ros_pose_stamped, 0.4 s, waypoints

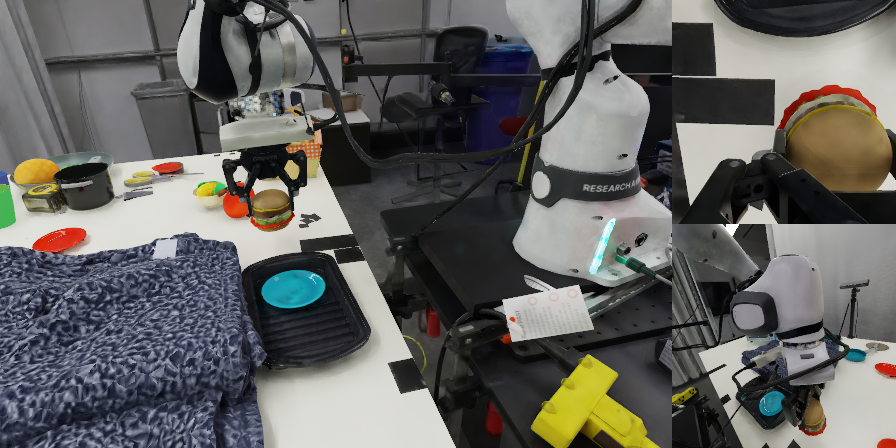R 401 -249 82, -1 0 -100, 100 -1 -1, 69. Camera 416 467 416, -16 -87 -46, -98 20 -5
pose: {position: {x: 0.4011, y: -0.2487, z: 0.0821}, orientation: {x: -0.710, y: -0.704, z: 0.005, w: 0.003}}
gripper: {position: 0.0692}

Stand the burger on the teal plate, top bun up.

pose: {position: {x: 0.3872, y: -0.1216, z: 0.0873}, orientation: {x: -0.711, y: -0.704, z: 0.002, w: 0.002}}
gripper: {position: 0.0295}
